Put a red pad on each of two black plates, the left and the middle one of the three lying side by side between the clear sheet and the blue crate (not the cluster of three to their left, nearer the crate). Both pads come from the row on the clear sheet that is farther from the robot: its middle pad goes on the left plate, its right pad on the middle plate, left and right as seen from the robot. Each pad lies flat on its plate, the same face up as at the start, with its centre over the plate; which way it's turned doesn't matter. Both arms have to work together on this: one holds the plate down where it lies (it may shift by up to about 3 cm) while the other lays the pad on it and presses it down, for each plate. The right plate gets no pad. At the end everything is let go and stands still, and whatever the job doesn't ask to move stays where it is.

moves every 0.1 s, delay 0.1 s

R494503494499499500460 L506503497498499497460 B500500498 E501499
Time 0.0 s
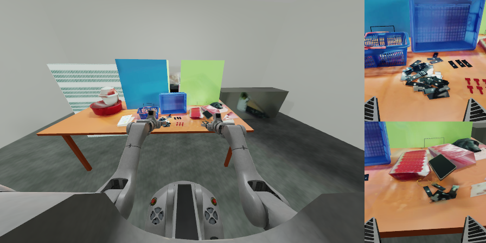C529 R561616440497546589600503502119e553591283 L452611442501543590600499500119e441590285 E500530

R488506488498498500460 L511506493496498494460
R475513475497497499460 L523511487492497487460
R465518465496496499460 L532515482489496482460
R460524457494495498460 L543519478487496478460
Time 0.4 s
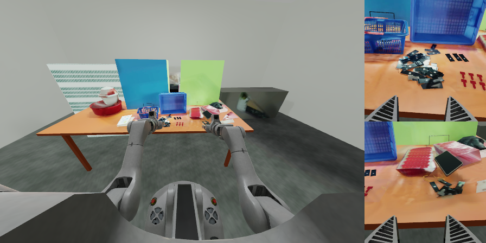C529 R554618433494548588600502505055e552593279 L457615438503550586599487505053e447590286 E500530

R458526453493495498479 L549521476485495475460
R456526451493495498494 L553521474484495473475
R456525451493494498500 L556520474484496473500e533491506
R460524455494495498500 L552518477486497476500e513496502
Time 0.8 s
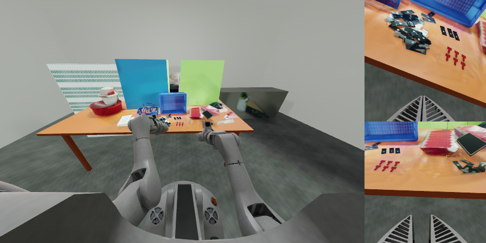C529 R536627416489555583599500513022e547596267 L474625428516565574588456519000e463588288 E500530

R465522459494496499500 L540517480488496481500
R474517469495497499500 L526514484491497487500
R483511479497498499500 L517511489493498491500
R492506489 L508507495496499495500
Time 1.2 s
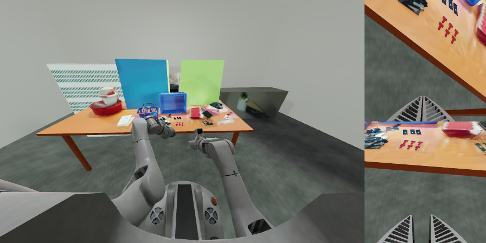C529 R523634402485561578598500519022e544597258 L489631420530570565574440530000e466588288 E500530

R498503495 L502502500
R501501499
hold
hold
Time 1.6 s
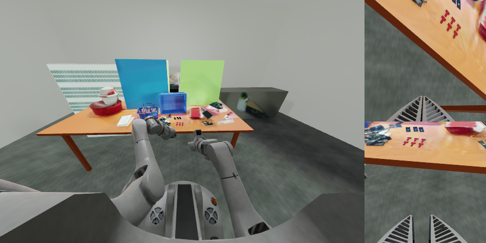C529 R522635400485561578598500519022e543597257 L490632419532570564572439532000e465587289 E500530

hold
B504503498
B508506496
B512509495
B516511494
B517513494
B518513494
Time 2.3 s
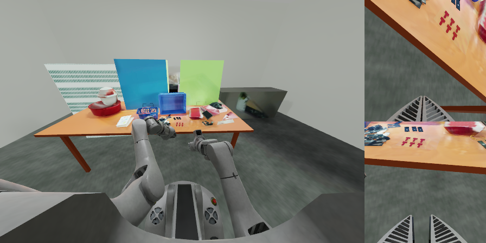C529 R516634403485561577598500519022e537596259 L483631422531570564572438532000e459587291 E500530

B518513493
B518513493
B518514493
B518514494
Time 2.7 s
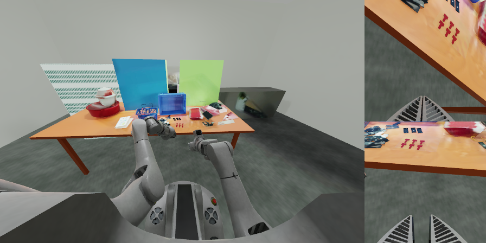C530 R523634402484561577598500520022e545597259 L491631421531570564572438533000e467587290 E500530

B518514494
B518514494
B518513493
B518513493
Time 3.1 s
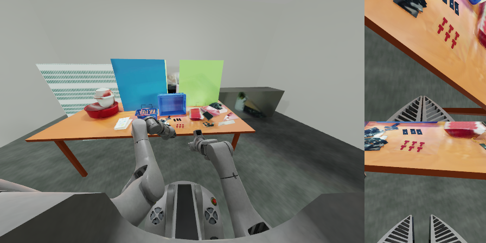C531 R519639399486561578598500518022e539601255 L487636419532570563572438532000e462592288 E500530

B517513493
B517513494
B517514494
B518514493
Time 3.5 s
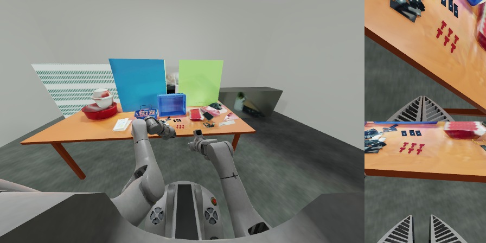C530 R524635403484561577598500521022e548597260 L491632422531570564571438533000e469587291 E500530

B518514493
B518514493
B518513493
B518513494
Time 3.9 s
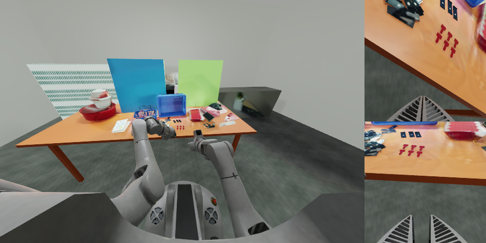C530 R520636402485561577598500519022e541599258 L487633421532570564572438532000e463589290 E500530

B518513494
B518513494
B518514493
B517514493
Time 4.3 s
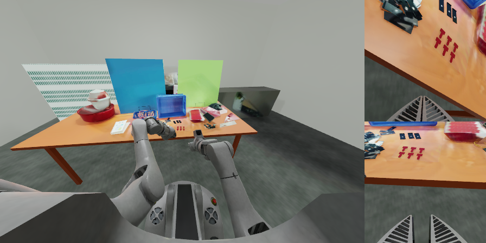C531 R518638398483561577598500522022e543601255 L485635417530570564571438534000e464591286 E500530

B517514493
B517514494
B518513494
B518513494
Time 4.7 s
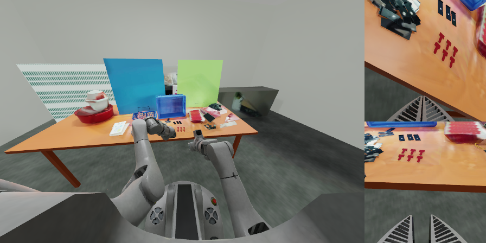C530 R519635401485561577598500519022e541598257 L487632420532570564572438532000e463588289 E500530

B518513493
B518514493
B518514493
B518514493
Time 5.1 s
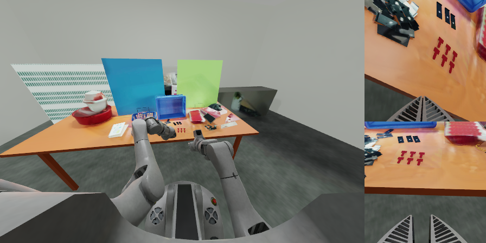C530 R518636399484561577598500520022e541598256 L486633418531570564572438533000e463588287 E500530

B518514494
B517513494
B517513494
B517513493
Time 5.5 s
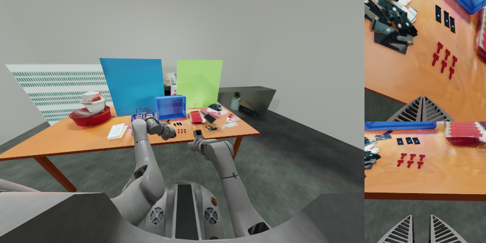C531 R521638399484561577598500521022e544600256 L488635418531570564572438533000e466591287 E500530

B517513493
B518514493
B518514493
B518514494
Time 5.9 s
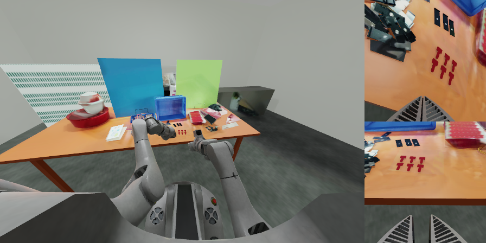C530 R516635400485561577598500520022e538598257 L484632419531570564572438533000e460588288 E500530

B518514494
B518514494
B517514493
B517513493
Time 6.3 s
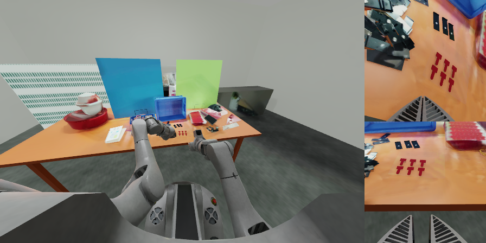C530 R518636402484561577598500520022e541598259 L486633421531570564572438533000e463589290 E500530

B517513493
B518513493
B518514494
B518514494
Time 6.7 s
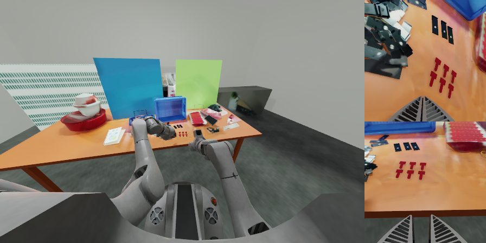C530 R519639401484561577598500520022e542601258 L487636420531570564572438533000e464592289 E500530

B518514494
B518514494
B517514493
B517513493
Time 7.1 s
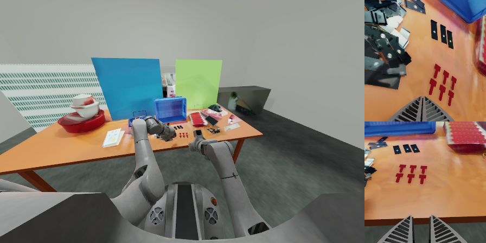C530 R517636399485561577598500519022e538598256 L484633419532570564572438532000e460589288 E500530

B517513493
B517513493
B518514494
B518514494
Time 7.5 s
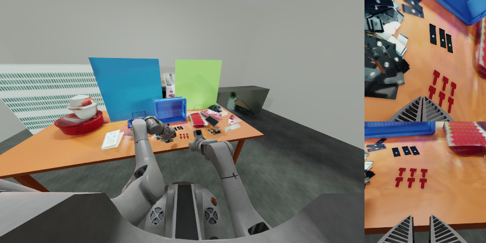C530 R518633401485561577598500520022e540596257 L486630420531570564572438533000e462586289 E500530

B518514494
B518514493
B517514493
B517514493
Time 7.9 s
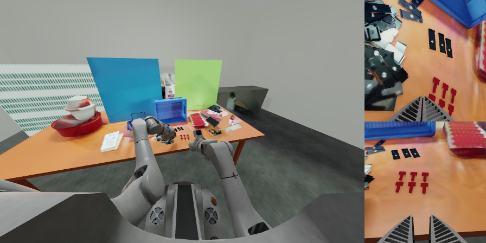C530 R520639399485561578598500519022e541602255 L488636419532570563572438532000e463592288 E500530

B517513493
B517513493
B518513494
B518514494
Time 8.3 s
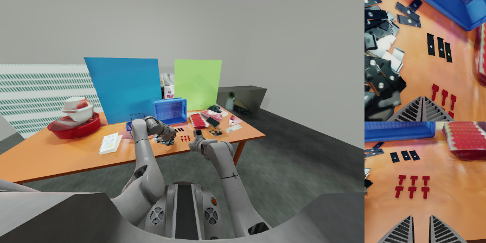C529 R519634401485561577598500520022e542597258 L487631421531570564572438533000e464587290 E500530

B518514494
B518514494
B517514493
B517514493
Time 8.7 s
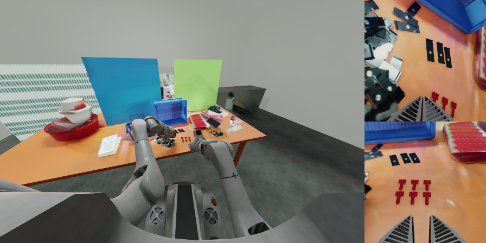C530 R518635400485561577598500519022e539597257 L485632420532570564572438532000e461588289 E500530

B517514493
B517513493
B517513494
B517513494
